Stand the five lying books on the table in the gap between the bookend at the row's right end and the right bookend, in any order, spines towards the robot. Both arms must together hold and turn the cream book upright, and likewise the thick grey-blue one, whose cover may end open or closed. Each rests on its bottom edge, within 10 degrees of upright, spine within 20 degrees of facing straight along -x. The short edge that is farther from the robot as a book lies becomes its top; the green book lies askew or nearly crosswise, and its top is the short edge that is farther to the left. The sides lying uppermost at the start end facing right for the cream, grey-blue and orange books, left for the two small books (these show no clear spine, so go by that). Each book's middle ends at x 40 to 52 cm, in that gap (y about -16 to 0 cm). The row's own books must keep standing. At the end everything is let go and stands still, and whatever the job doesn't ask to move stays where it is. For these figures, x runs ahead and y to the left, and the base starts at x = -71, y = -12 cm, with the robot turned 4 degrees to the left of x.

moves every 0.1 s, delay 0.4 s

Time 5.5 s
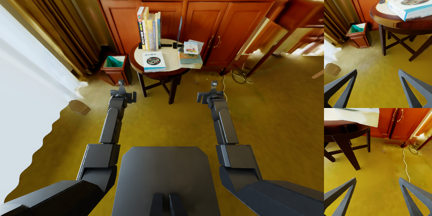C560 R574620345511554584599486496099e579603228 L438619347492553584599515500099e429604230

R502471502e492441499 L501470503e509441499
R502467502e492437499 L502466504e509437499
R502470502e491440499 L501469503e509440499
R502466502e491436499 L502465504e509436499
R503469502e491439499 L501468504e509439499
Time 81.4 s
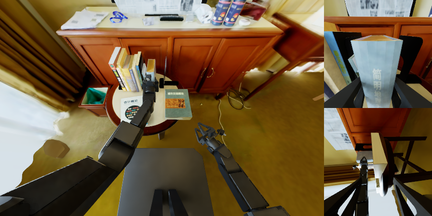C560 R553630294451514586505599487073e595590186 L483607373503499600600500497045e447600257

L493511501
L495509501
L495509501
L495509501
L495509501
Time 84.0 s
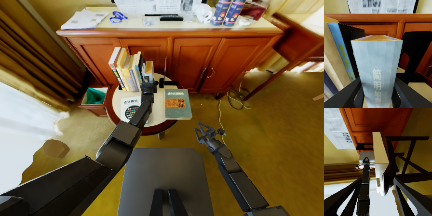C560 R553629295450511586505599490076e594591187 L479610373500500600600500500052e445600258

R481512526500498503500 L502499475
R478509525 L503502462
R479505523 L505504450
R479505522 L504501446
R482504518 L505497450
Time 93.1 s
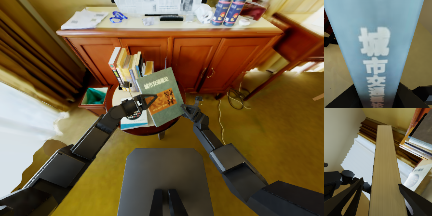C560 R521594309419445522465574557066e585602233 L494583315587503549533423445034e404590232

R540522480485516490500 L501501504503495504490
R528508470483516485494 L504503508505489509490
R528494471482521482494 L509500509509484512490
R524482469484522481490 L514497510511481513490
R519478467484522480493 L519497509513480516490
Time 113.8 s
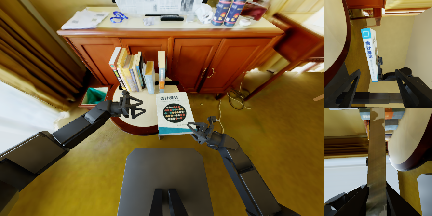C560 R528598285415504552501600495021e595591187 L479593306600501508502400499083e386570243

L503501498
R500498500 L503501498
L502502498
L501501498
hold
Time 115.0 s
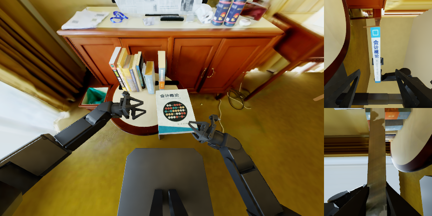C560 R528594285415501552500600498021e595591187 L480593305600500509500400500083e388574241

L531496504
L531496504
L533496503e529521505
L531492505e530521504
L526488508501499496500
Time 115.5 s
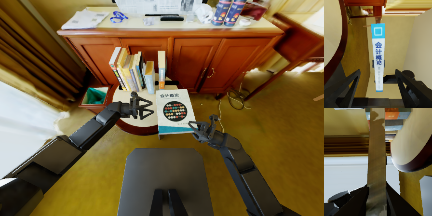C560 R528594285415501552500600498021e595591187 L491595306600500508500400500083e397582241

L515495504
L508498504
L505499503501500501460e508504500
L503498503501501501460e507504500
L501494504500500499460
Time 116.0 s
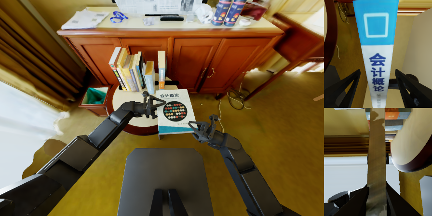C560 R528594285415501552500600498021e595591187 L506594306600499508499400500083e408591242

L497497503500499500460
L497497503501499500467
L497498503501500500479
L498499502500500500479
L498499503500499500479
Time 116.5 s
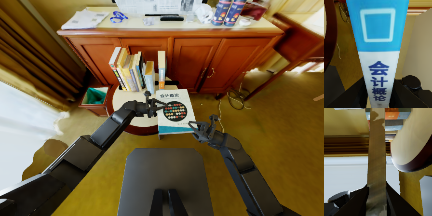C560 R528594285415501552500600498021e595591187 L508595307600500507500400500027e411593243

R499498500502500500490 L498495503503500500490
R499496500505501500490 L498492503506501500490
R497495500510502500490 L498485502510502501490
R496495499513503501490 L497481502514503502490
R492491501519505502490 L495472504521504502490e497494510
R490488502524506502490 L494466503525505502490e496493513
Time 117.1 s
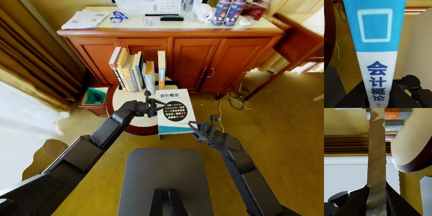C560 R528593285415500552500600500021e594591187 L508594307600499507499400498022e411592243

R489483505530507502490 L493456503532506502490
R488480509535508501490 L493449502537507501490
R487474516538508501490 L491443503541507499490
R488472520540509500490 L491442502542507498490
R491469522539509498490 L491444501541507497490
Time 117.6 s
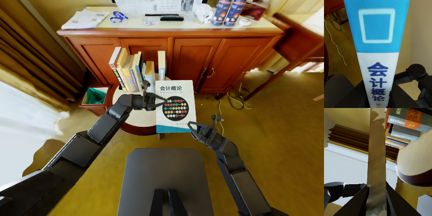C560 R526588284418481554501593536021e587594186 L507580306600498498498407464021e410591247

R492466524537509498490 L492446501539507496490
R496468522531508497490 L494453502533505495490
R498470521527506498490 L495460502529504495490
R499477517520505498490e490504536 L496470503522503496490
R499481515515504500490e496502530 L496476505516502497490
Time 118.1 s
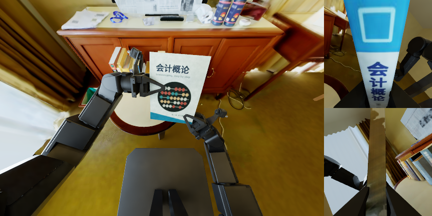C560 R520573290422450538514546588021e570603200 L503553303599499483485454412021e409585260

R500488511509503499490 L498485505510501498490
R501491509506502499490 L499489505507501498490
R501495507502501501535 L499493505504500499490
R500498506500501501535 L500496506
R500501505498501501530 L500497506
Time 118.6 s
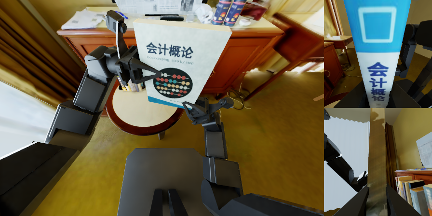C560 R519560296421442522523505597021e561607218 L501538302597501476476495403021e411580270

R499505507497501501509 L499493503
R498506507496500500500 L500492502
R498506508496500500500e503499500 L500492501
R499506506497500500500 L500493501
R502510503 L500494501
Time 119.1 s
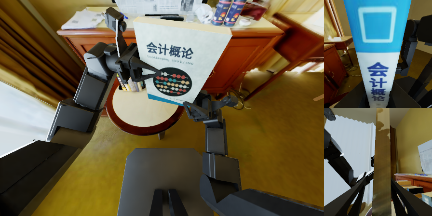C560 R519557296422441518524498597055e561607221 L501538303597504476476500403021e412579271

R508510500 L500496501
R520517497 L500498501
R531524494e532496488
R541532494496502500500e537494483
R541540492494501497500
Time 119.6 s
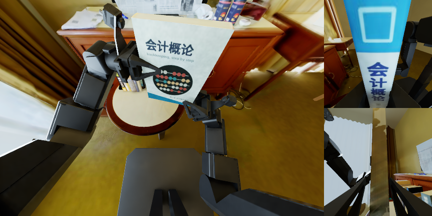C560 R520558297423440519524500597055e562607221 L501537303597502476476500403021e412579272

R538537494486503499500 L500502501500497502490
R533534494480504500500 L499506503500494505490
R524531489473505501500 L498517505500487510490
R516530491468506503500 L496524502501482514490
R510527485467504501500 L493532500500477517490
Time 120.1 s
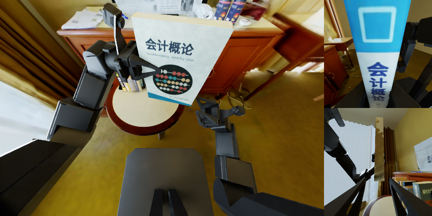C560 R535569294423440521525502597055e575605215 L501537304597502476476500403021e411579271

R509521486467505502500e540465457 L493535500500474519490
R507518485468504502500e535465462 L494534499500473515490
R507517485467504502500 L496534497501473512490
R507516486468505503495 L498535497500472506490
R506513486469505504495 L501535497501470502490
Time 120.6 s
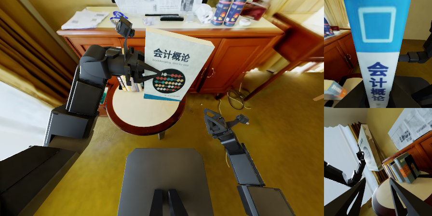C560 R547585294432458560536552577055e592595195 L499548312596525510511496401021e410583264

R507511488472505503500 L501535497501470498490
R505507490476504502500 L501535498501470496490
R503502493485502501500 L501534499505471495490
R502497495492501501500 L504532499509473494490
R502497498496501500500 L505538499511474494490e559511439
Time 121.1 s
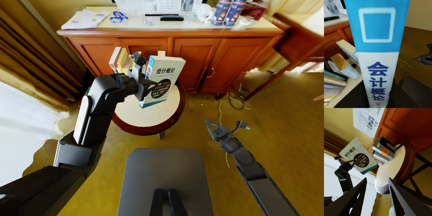C560 R553599290441500581538588527050e602582180 L494568320569540561565503424021e418595245

R502497498 L505543501512475493490e557505447
R501497498 L506540500511478494490
R502498498 L507536501510481496490
R502498498 L508525499506488497490e517499495
R502498498 L509518498503493499490e501500504
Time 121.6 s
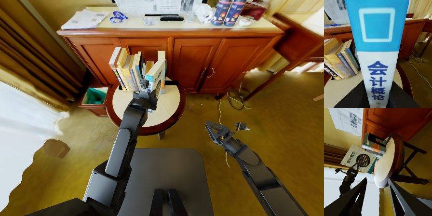C560 R554602288444517581536593506050e605578177 L490583325526518595596505473021e444606218

R501498499 L510504497503500502490
L507495499
L505488499503502501490
L505487499504502500490
L506487499503502500490
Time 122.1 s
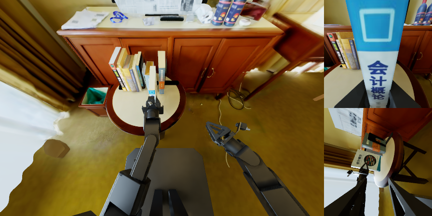C560 R554601287443517581536593506050e605577176 L489598327498504600600500502021e459607210

L505488499502502501490
L503488499503501501490
L500489499503500500490
L499491500
L500495500
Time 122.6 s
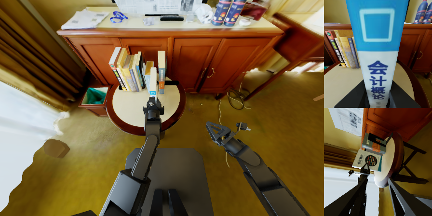C560 R554601287444517581536593506050e605577176 L491599327499505600600500501021e458607211

L500497500
hold
hold
hold
hold
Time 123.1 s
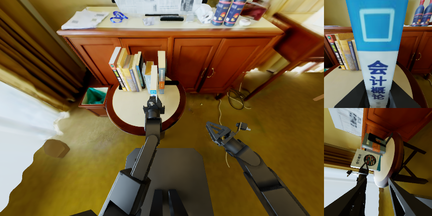C560 R554601287444517581536593506050e606577176 L491596327500502600600500500021e458607212

L500500502
L500500504
L500501511e488501518
L500503517e485501525
L503506523500502502490
L503511524
L501514528497500500490
L500512534e494498536
L497509540e494496543
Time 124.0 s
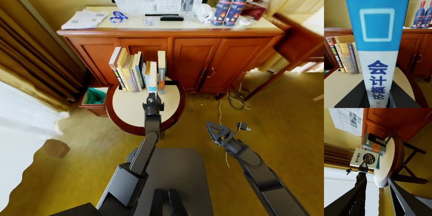C560 R554601287444517581536593506050e606577176 L490594331499499600600500501021e454607218

L501507543
L501512539
L499519536497500502490
L496524528496499501490
L496525522497498500490e497494521
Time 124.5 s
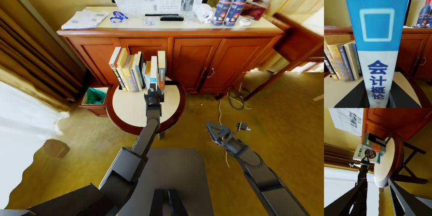C560 R554601287444517581536593506050e606577176 L491594346500499600600499500021e453607233

L498525512497498499490e496496514
L501524507497500502490
L500518502
L498515502
L498510502498500500520
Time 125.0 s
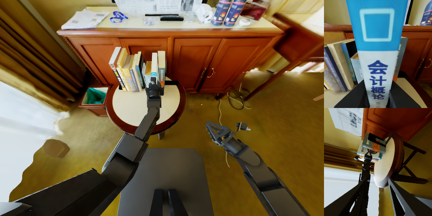C560 R554601287444517581536593506050e606577176 L491599359500499600600499500021e452605246

L498508502498500500520e496498503
L497508502498500500518
L497514499496500501500
L496521496495499501500
L497519497496499501500
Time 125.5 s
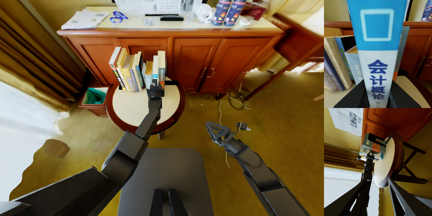C560 R554601287444517581536593506050e606577176 L492602360500499600600499500030e452604248

L497516497496499501500
L498516497496499501500
L498512497
L499505493
L500499490
L500496478
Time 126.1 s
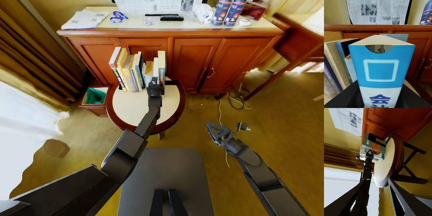C560 R554601287444517581536593506050e606577176 L492601361501498600600500499039e451604249

L502492468
L503490461e488504471
L504491458501501499500e488503470
L504500467498502499500
L504509475496502498500
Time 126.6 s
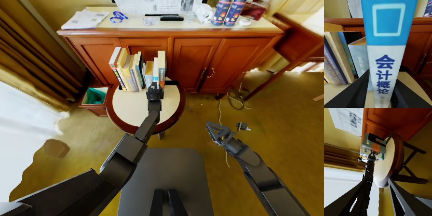C560 R554601287444517581536593506050e606577176 L490606355499503600600501501039e450605244

L504519489494501499500
L502526497492500500500
L503523502493500500484
L502521504494500500484
L501509508498500500476
